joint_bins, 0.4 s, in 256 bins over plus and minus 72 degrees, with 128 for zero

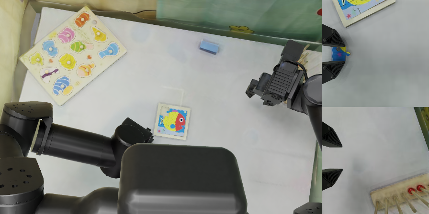R joints -19 -36 31 -83 -115 49 -71, 365 -251 122, 0 0 -100, -34 -94 0, 41. L joints -36 31 -107 -101 -20 58 -39, 176 93 13, 0 0 -100, -89 45 0, 27. Camera 107 19 1331, 15 2 -99, 13 -99 0

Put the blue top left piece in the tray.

128 128 128 128 128 128 128 103 114 127 117 126 122 115 117 32
